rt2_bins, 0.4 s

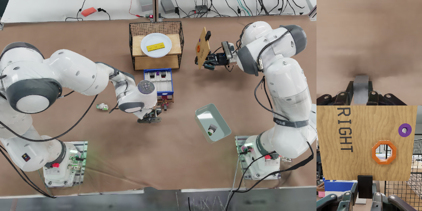R 500 -237 137, -3 100 0, 100 3 0, 27. L 204 60 29, 0 0 -100, -5 100 0, 24. Camera -185 17 1055, 40 -1 -91, -4 -100 -1

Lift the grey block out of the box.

0 128 128 128 128 128 128 255 128 129 128 128 128 127 132
